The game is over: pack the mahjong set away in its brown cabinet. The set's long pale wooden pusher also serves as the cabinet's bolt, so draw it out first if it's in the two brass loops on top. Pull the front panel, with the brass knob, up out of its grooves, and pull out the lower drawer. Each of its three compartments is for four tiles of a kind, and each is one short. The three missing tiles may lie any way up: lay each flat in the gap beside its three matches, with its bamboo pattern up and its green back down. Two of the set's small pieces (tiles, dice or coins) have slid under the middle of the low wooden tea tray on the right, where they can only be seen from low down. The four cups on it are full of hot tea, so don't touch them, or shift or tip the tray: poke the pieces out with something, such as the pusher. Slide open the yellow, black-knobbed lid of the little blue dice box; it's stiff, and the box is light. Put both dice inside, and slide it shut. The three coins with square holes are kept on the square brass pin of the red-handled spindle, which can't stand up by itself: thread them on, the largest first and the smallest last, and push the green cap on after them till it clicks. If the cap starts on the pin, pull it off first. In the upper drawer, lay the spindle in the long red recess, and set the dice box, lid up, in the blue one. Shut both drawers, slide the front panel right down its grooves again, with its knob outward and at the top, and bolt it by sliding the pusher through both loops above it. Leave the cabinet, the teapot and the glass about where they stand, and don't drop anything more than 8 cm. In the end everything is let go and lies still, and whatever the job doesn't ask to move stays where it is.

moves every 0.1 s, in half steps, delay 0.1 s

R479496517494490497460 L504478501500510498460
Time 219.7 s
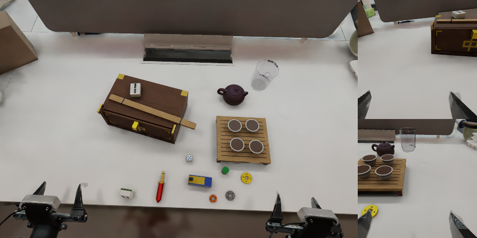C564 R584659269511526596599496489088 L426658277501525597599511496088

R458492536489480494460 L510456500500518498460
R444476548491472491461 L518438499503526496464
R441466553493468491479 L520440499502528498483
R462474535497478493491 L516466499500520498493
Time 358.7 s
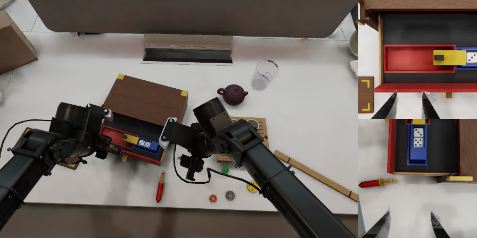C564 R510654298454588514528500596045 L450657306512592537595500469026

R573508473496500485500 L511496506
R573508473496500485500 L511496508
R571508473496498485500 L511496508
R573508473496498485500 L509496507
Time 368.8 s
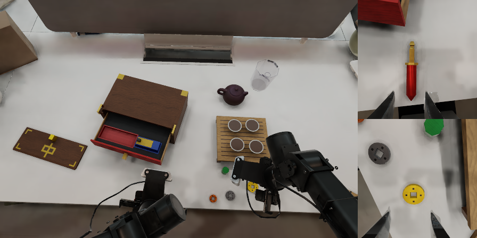C564 R565672279491600503527500596045 L490672272507587549599500485032

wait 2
L500526510
L503546517
L503550519
L508526513
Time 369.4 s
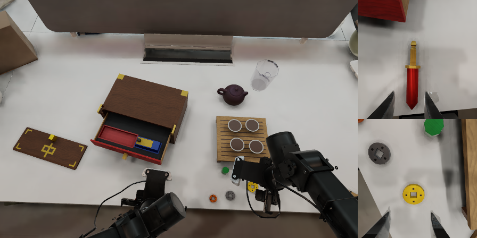C564 R565672279491600503527500596045 L490678273506587549599501486032

L509516509
L507518505
L504518503
L504512503
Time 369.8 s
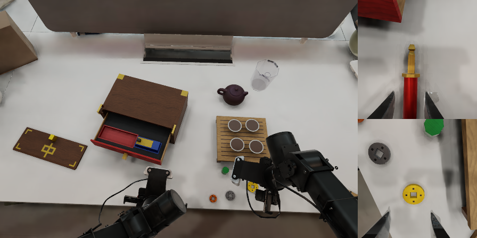C564 R565672279491600503527500596045 L490682275506586550599501486032

L506506501
L504504499
L503502496498504498468
L503502496498504498468
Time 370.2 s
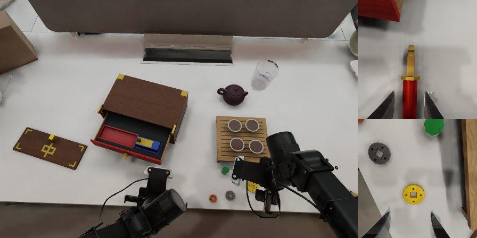C564 R565672279491600503527500596045 L491683276506586550599501486025

L504500499498504500483
L504498499498502500486
L502498498498502500486
L500500500500502500486
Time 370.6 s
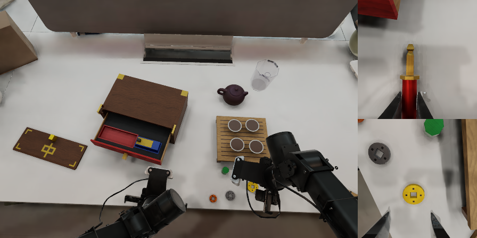C564 R565672279491600503527500596045 L491684276507586550599500485016

L500478500
L500454498
L500462502
L500484502
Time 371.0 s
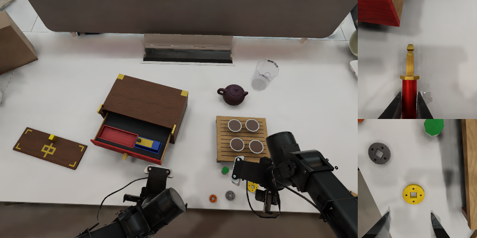C564 R565672279491600503527500596045 L491679276508587549599500484016

hold
hold
hold
hold
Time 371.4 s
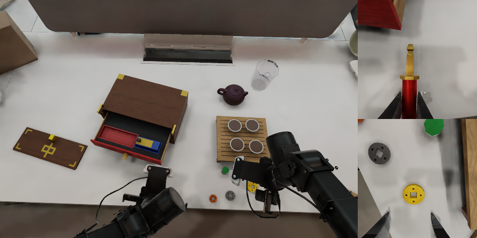C564 R565672279491600503527500596045 L491678276508587549599500484016

R500526500498498498500
R500548500
R500554502
R499534506
R499524508
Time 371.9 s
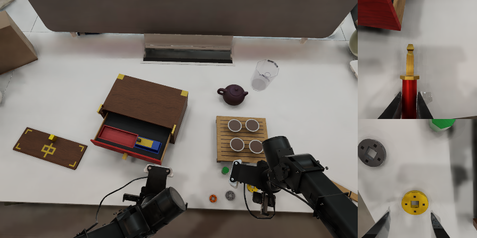C564 R565680278492600501527501596045 L491678276508587549599500484016

R497524506
R497522504
R497516504
R499508504
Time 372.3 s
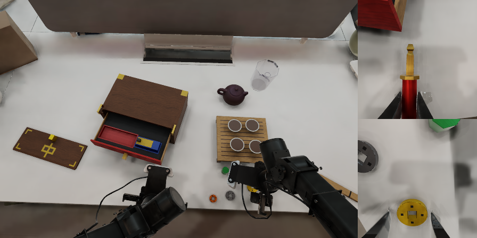C564 R565683279492600502527501596045 L491678276508586550599500484016

R500504502
R500504500500500500460
R500504500500500500460
R500502500500500500467
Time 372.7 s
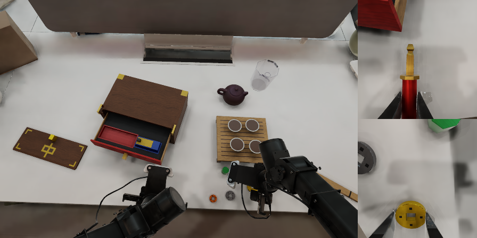C564 R564684279492600502527500596035 L491678276508586550599500484016

R500502502500500500467
R500502502500500500467
R500484500
R500466500
R500470500
R500484498
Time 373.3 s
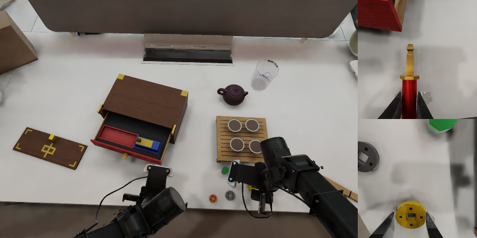C564 R564681279492600502527500596035 L491678276508586550599500484016

R501494496
R500494498
R500494498
R500494498
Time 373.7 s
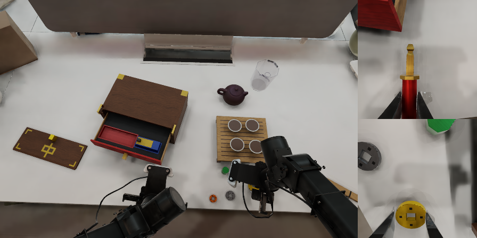C564 R564681279492600502527501596035 L491678276508586550599500484016

R500496500
hold
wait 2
R488482500503498509490 L486500488505512493490
R478466501502494514490 L473500476510526487490
